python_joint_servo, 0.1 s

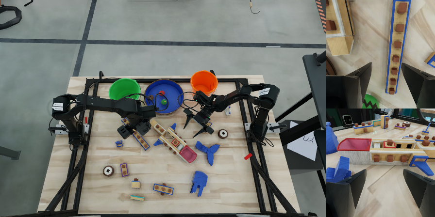R joints -30 106 36 6 -62 -62, 27 -121 46, -64 64 -42, 70 71 3, 62. L joints 10 101 68 -57 0 58, 49 154 67, 0 0 -100, -65 76 0, 49. Camera -297 9 1021, 43 1 -90, -1 -100 -2
right.servo_j([-0.531, 1.857, 0.634, 0.113, -1.081, -1.078])
right.gripper.move(0.062)
left.servo_j([0.167, 1.756, 1.180, -0.987, -0.002, 1.016])
left.gripper.move(0.049)

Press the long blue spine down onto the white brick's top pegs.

right.gripper.move(0.063)
left.servo_j([0.176, 1.680, 1.038, -0.924, -0.004, 1.047])
